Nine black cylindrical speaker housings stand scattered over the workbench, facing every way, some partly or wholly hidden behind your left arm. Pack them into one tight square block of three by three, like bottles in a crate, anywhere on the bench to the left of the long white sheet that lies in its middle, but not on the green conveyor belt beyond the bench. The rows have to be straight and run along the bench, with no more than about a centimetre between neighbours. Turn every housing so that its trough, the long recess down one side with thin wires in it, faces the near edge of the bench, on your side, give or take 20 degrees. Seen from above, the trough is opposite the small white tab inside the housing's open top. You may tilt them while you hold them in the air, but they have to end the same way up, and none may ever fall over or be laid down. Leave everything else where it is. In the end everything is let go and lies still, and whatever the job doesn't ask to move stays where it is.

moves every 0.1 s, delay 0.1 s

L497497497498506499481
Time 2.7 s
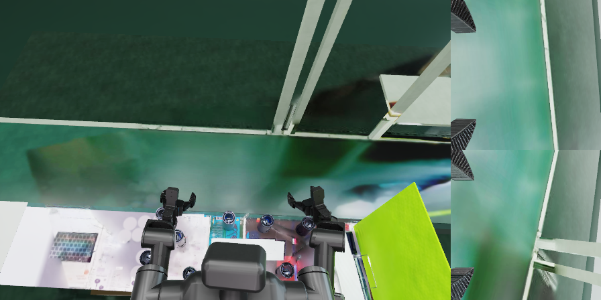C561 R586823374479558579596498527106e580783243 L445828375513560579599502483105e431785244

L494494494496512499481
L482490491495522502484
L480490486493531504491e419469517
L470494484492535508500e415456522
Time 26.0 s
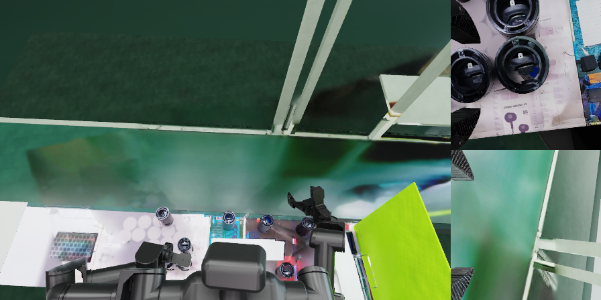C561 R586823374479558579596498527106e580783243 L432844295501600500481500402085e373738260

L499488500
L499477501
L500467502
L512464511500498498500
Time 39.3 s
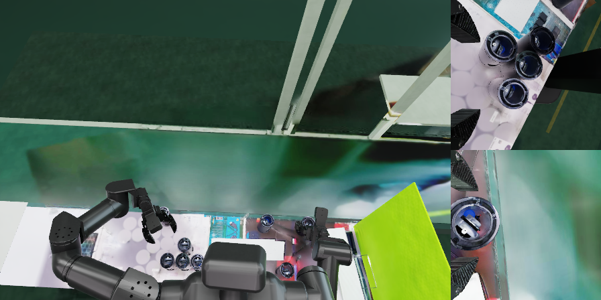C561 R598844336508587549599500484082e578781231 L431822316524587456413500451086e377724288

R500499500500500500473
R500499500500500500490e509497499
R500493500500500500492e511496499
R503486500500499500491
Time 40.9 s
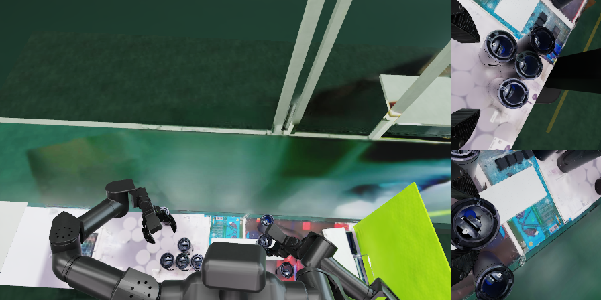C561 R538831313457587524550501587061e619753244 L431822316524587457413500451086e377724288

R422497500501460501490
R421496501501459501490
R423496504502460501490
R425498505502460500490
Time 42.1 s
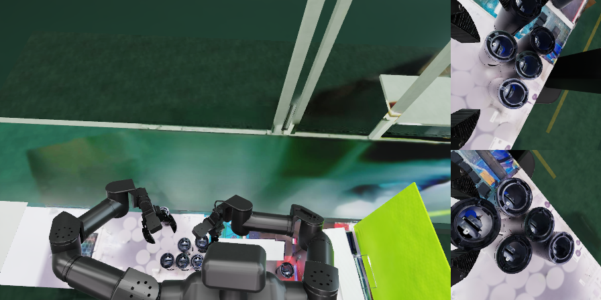C561 R471835313463587467433500575061e574762307 L431822316524587457413500451086e377724288

hold
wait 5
R497502498
R494504496
R492512494500501499490
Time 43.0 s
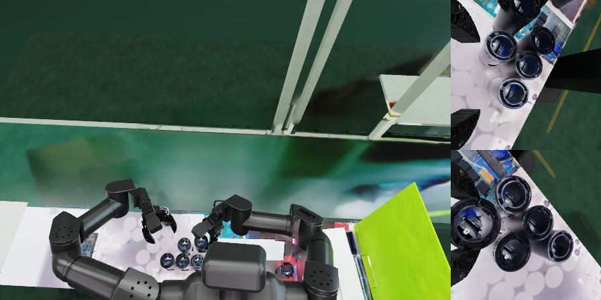C561 R470835313462587467433500575061e573762307 L431822316524587457413500451086e377724288

R491519492
R495521493
R498520495
R500515499
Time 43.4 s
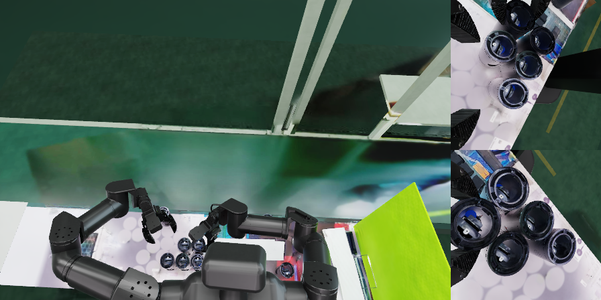C561 R467841311462587467434500575061e569764306 L431822316524587457413500451086e377724288

R500510498
R499505499
R500503498
R500501498
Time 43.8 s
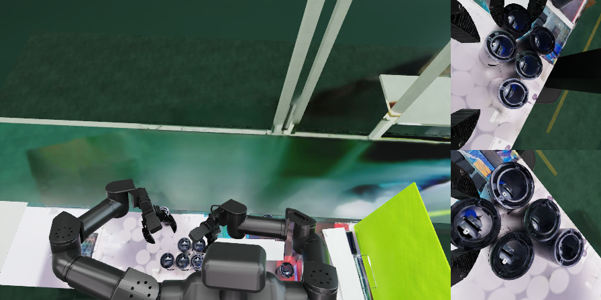C561 R467844311463587467434500575061e568765305 L431822316524587457413500451086e377724288

hold
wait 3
R500501499500500500526
R500500499500500500525
R500500500500500500520
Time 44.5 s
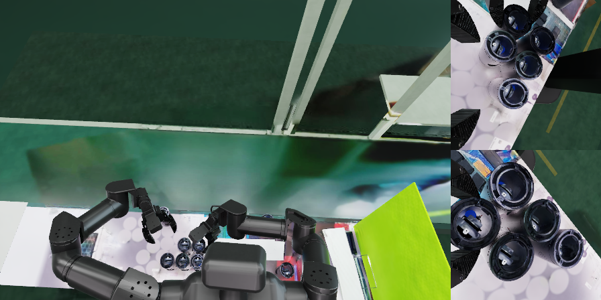C561 R467844311463587467434500575071e568765305 L431822316524587457413500451086e377724288

R500500500500500500508 L500499500
R501494500
R501488500 L500500500
R502475502
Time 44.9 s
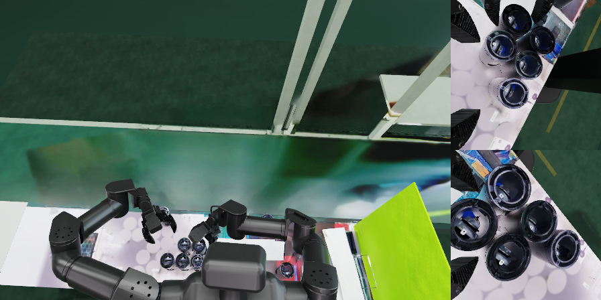C561 R467843310462587467434500575085e569765305 L431822316524587457413500452086e377724288

R502464503
R518462504500507501500
R536466504500514500500
R557481504500521500500 L510504502499495499500
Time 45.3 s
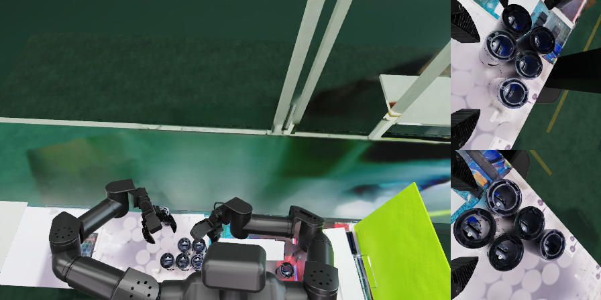C561 R472829311460587470440500580085e577762304 L431822316524587457413500452086e377724288

R566491502500524501500 L519507503499491499500
R575500501499526500500 L538509504498483498500
R574499501499526500500 L554509507497476497500
R576500501499526499500 L566505508496471497500
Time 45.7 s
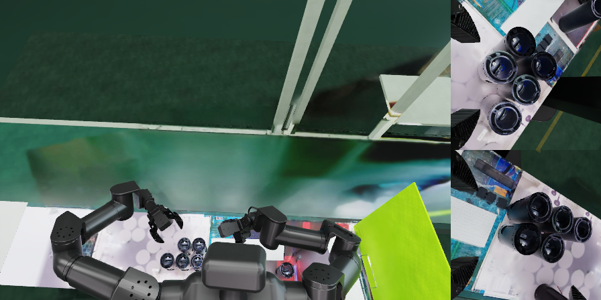C561 R499826313452586486471499596085e603759288 L442825320535586462425501434086e378725288

R577501502500527499500 L572501510496468496500
R578501502500527499500 L574499509497468495500
R578502502499526499500 L574500509497468496500e511520510
R579502504499527499500 L574500508498468496500e516527514
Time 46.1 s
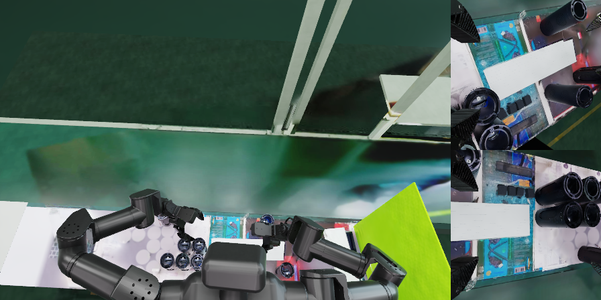C561 R529825314449586505510500599085e624743265 L471826326554582481466501406086e381729292

R582503504499527498500 L577498507499468494500
R582504502499525497500 L575498507499468494500
R579505500499523496500 L575499508499468495500
R567502497498520497500 L575499508500468495500
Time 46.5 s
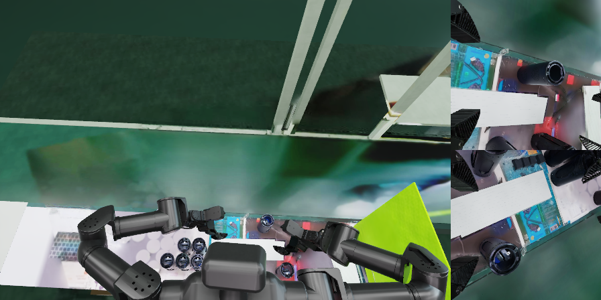C561 R559824317454585525547500588085e632708261 L502825333562578512518501402086e392743299

R556496497498517498500 L575500509501467495500e563567500
R538494500499511498500 L572502508500468495500e572568488
R525496500500506498500 L571503505499469494500
R512498501 L556510506500474496500
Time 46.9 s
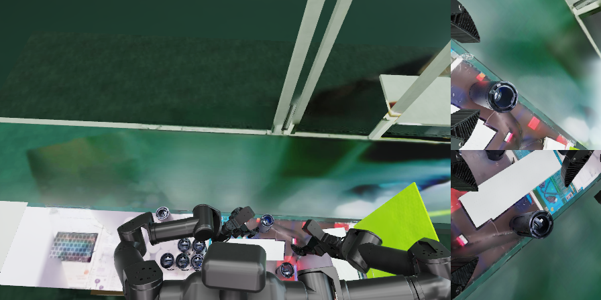C561 R577822316461586532564500577085e629691264 L532825339553573544562503422086e417766300

R507500501 L546516501500481497500
R503500501 L527516501500487499500
R503500501 L518512497499493499500
R503500501 L506507499499496500500
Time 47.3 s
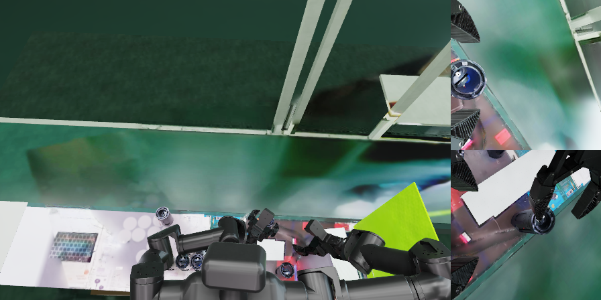C561 R579822316462586533565500576085e629690264 L548829341543570557580500440086e438777293

R503500501 L502503498
R503500501 L501502498
R503500501 L501501499
R502500501
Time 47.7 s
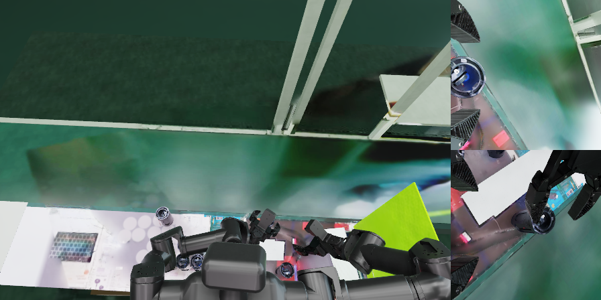C561 R579822316462586533565500576085e629690264 L549830341541571558581500442086e441777292

hold
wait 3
L500509499500499500500
L500516499500497500500
L500527498
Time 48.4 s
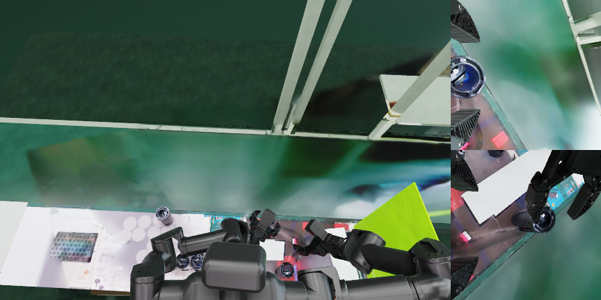C561 R580822316462586533565500576085e629690264 L549832341540570558582500443086e441778292

L501532497
L498527498
L499517498
L501507499
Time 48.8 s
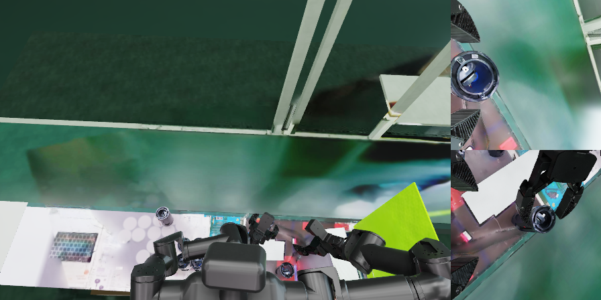C561 R580822316462587533565500576085e629690264 L549842341539571559583500444086e443779289

L500502499
hold
hold
hold
L500500499500500500466
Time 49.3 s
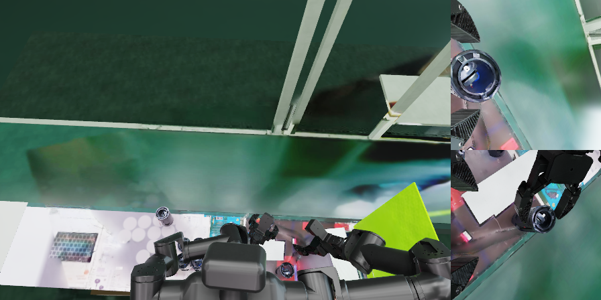C561 R580822316462587533565500576085e629690264 L549843341539571558583500444086e443779289

L500500499500500500466
L500500500500500500472
L500500500500500500487
L500493500500500500492
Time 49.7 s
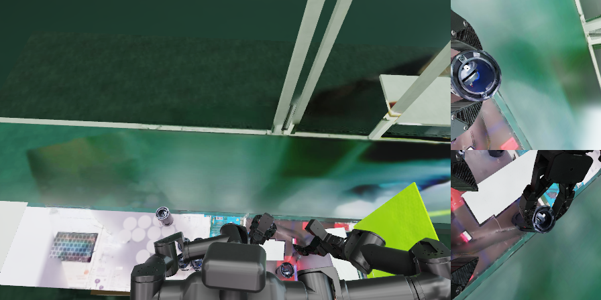C561 R580822316462587533565500576085e629690264 L549843340540571558583500444061e443779289

L500487500500500500492
L492473502501503499492
L484463504501506499490
L462468507502514499490
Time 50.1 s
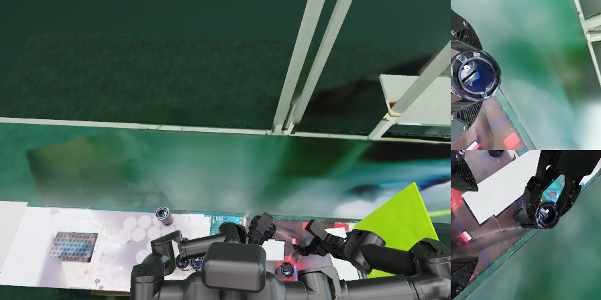C561 R580822316462587533565500576085e629690264 L546837339541572556581500441061e437777290

L447476506502521499490
L429489508502524501490
L430491505502527500490
L425495505503527501490
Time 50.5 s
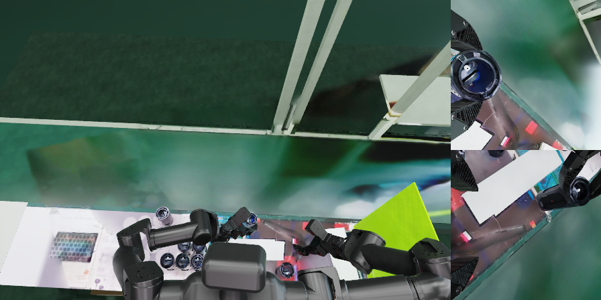C561 R580822316462587533565500576085e629690264 L524831339559571539557498418061e410765295

L426495504502526501490
L425497504501526501490e455460477
L425498504502526500490e466469476
L423499504502526500490
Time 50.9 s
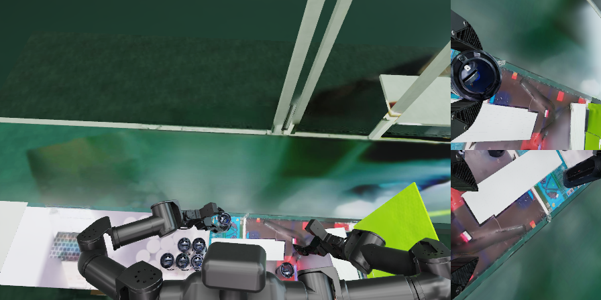C561 R580822316462587533565500576085e629690264 L494830338570570512518499402061e387746290

L423501501501526501490
L424500501501526501490
L424500499501526501490
L427501493501525501490
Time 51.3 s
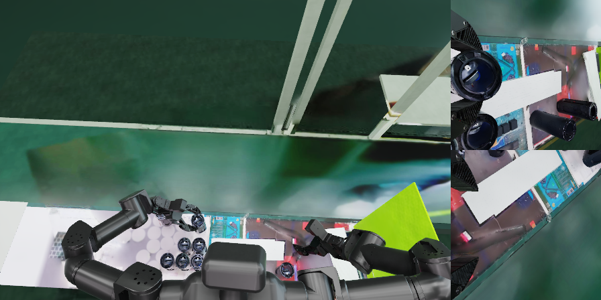C561 R580822316462587533565500576085e629690264 L463829336569570482476499403061e381739286

L430501488501524501490
L443502478501523500490e507511503
L454504470501521500490e505511499
L475507467501517499490
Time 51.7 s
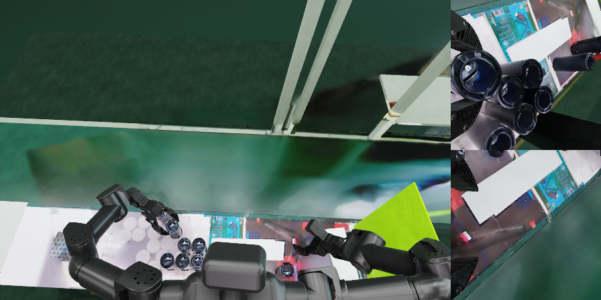C561 R580822316462587533565500576085e629690264 L436830327557571459442500419061e383741288

L487509470501513500490
L496506479500508500490
L499504486499505500490
L500502494
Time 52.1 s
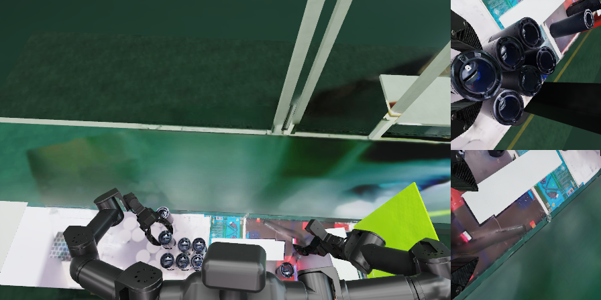C561 R580822316462587533565500576085e629690264 L430833316550571450429500429061e383743287

L501501498
hold
hold
L503502498
L505504495
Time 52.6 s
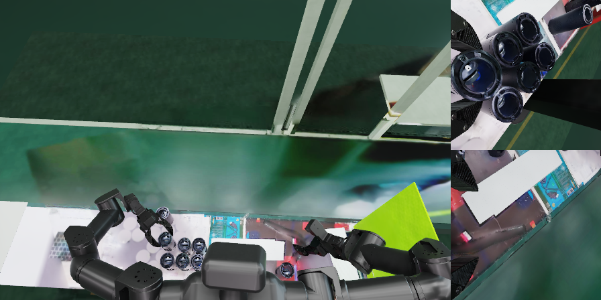C561 R580822316462587533565500576085e629690264 L431833315549571449428500430061e383744286

L508511492
L509516491
L507518493
L503518497
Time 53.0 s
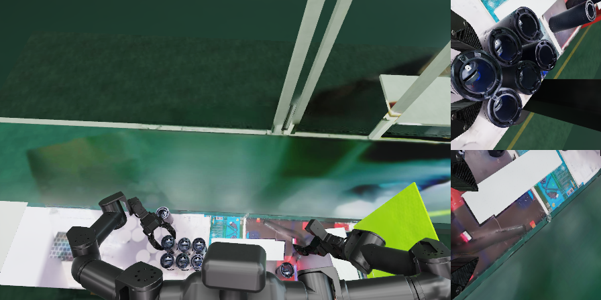C561 R580822316462587533565500576085e629690264 L433838312549571449428500431061e384746286

L501514499
L501509500
L500504500
hold
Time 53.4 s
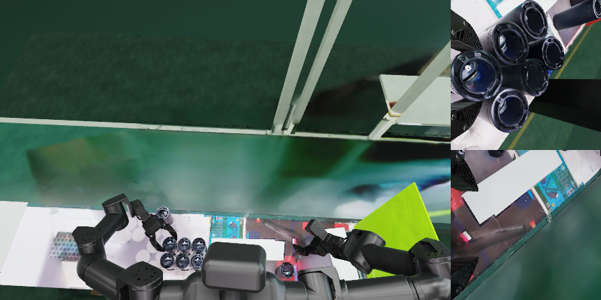C561 R580822316462587533565500576085e629690264 L434843312549571449428500431061e387749288

hold
hold
L500500500500500500526
L500500500500500500526
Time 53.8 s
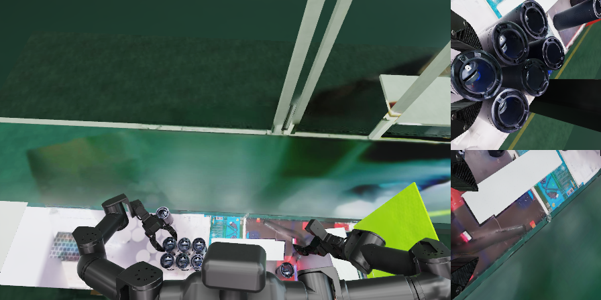C561 R580822316462587533565500576085e629690264 L434843312549571449428500431062e387749288

L500499500500500500521
L500499500500500500509
L500493501
L500487501
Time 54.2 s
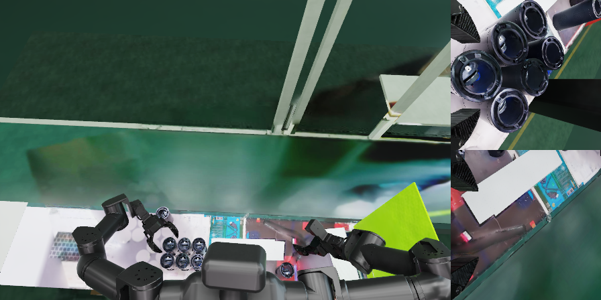C561 R580822316462587533565500576085e629690264 L434843312549570449428500431085e386748287

L501474501
L502463501
L521463497502496501500
L541468492504493502500
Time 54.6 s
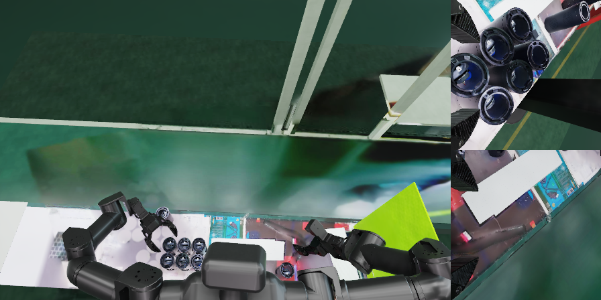C561 R580822316462587533565500576085e629690264 L436832311550571450430499429086e381741283

L560479482504492502500
L569490480504490503500
L573496475503490504500
L574497473502489504500
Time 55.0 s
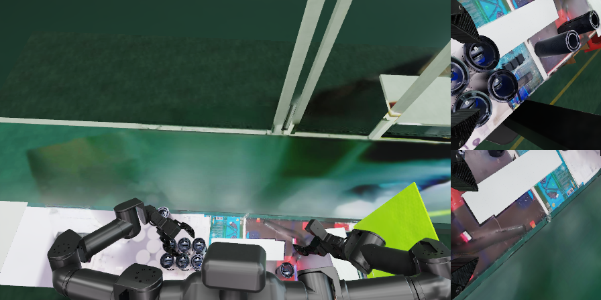C561 R580822316462587533565500576085e629690264 L460826306553576463442500419086e376735277

L576496473502489503500
L575497472502490503500e523541513
L575497473502490504500e536554517
L577496474501488503500
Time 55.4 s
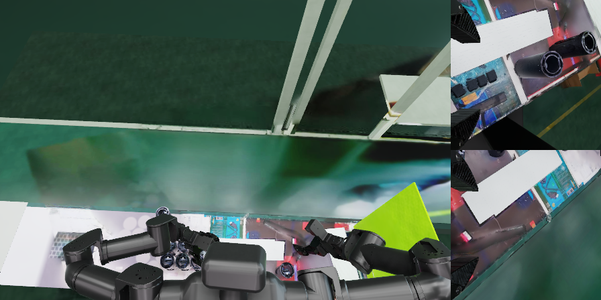C561 R580822316462587533565500576085e629690264 L489827297552582476458500409086e384747282

L573496475501489503500
L568500475501491504500
L557505479500493503500
L545510482500494502500
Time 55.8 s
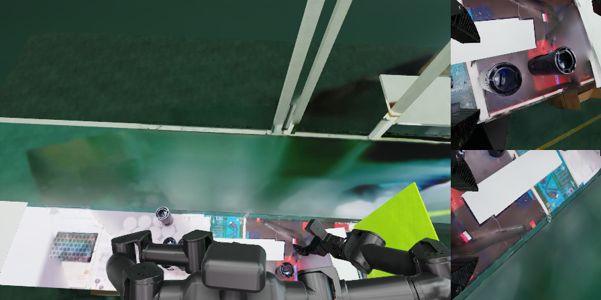C561 R580822316462587533565500576085e629690264 L518827288550585487473501404086e409769289

L527512489500495502500
L517508490499497501500
L506505498
L502502498
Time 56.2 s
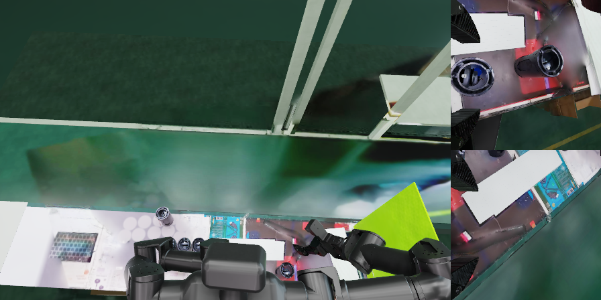C561 R580822316462587533565500576085e629690264 L529830284549586490480500402086e424778286

hold
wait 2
L499502501500507500500
L499504501500514500500
L497516505501510501500
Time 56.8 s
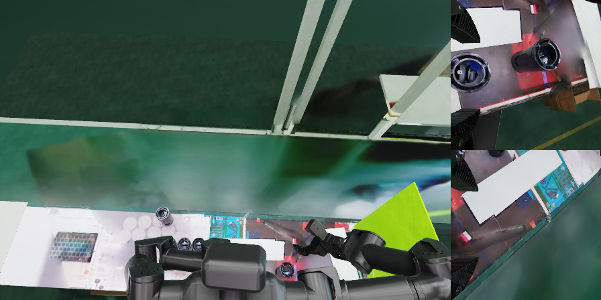C561 R580822316462587533565500576085e629690264 L530831283549586485473499404086e424777288

L497527505501505501500
L497529501
L498526502
L499518500
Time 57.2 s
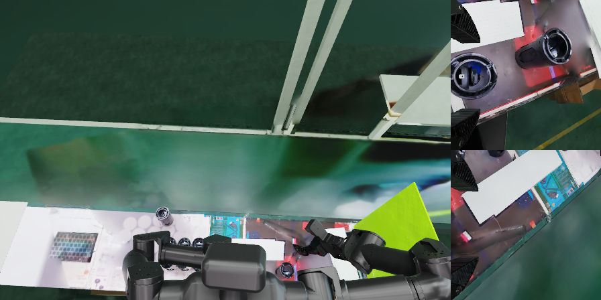C561 R580822316462587533565500576085e629690264 L529840284548586483466500406086e422774291

L498512499
L499505501
L499502500
hold
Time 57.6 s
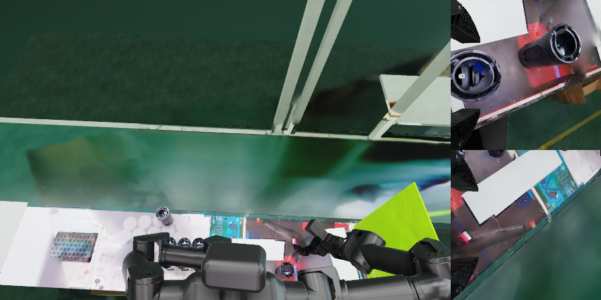C561 R580822316462587533565500576085e629690264 L529844284547586483466500406086e422775290

hold
L499500500500500500466
L499500500500500500467
L500500500500500500472
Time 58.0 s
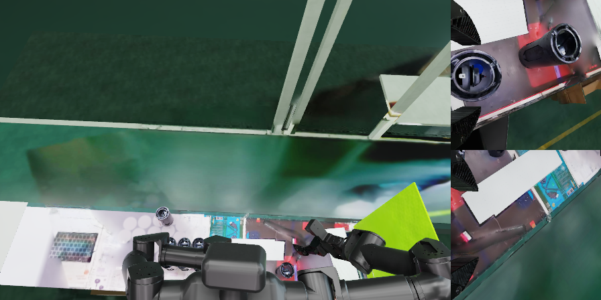C561 R580822316462587533565500576085e629690264 L529844284547587483466500406072e422775290

L500499500500500500488
L500493500500500500494
L500488500500500500494
L498475507500503499494
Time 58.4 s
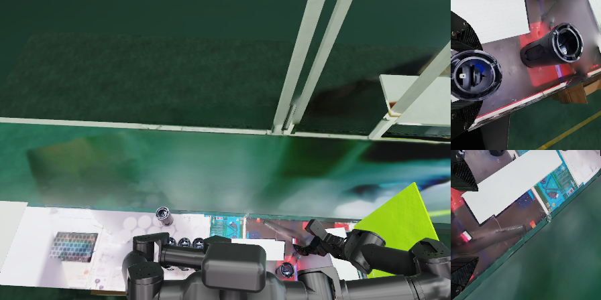C561 R580822316462587533565500576085e629690264 L528843284546587483466499406059e421774291

L494465514501505499504
L482469534502512499500
L471477545501519499500
L459490561503521500500
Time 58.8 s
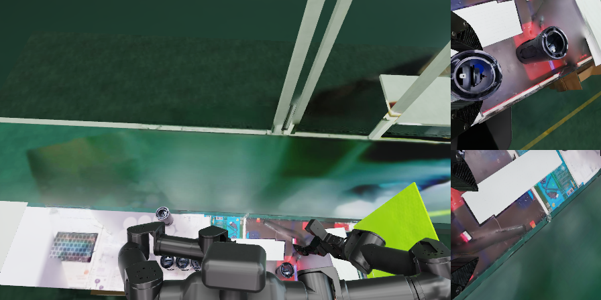C561 R580822316462587533565500576085e629690264 L523832290544586474452498412059e417766299

L455497562503523500500
L450501562502523501500
L450500560502523501500
L447500557502523501500
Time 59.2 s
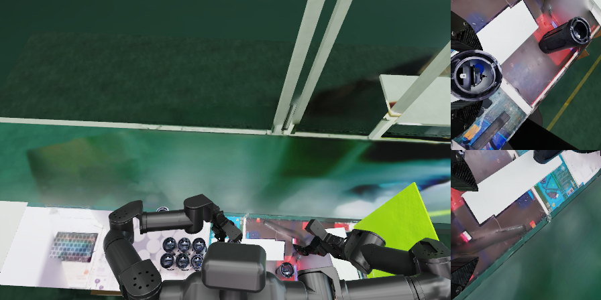C561 R580822316462587533565500576085e629690264 L505831312533586461424500435059e407750309

L445499553502523501500
L442500546502523501500
L439499540501523500500
L437500527501522500500
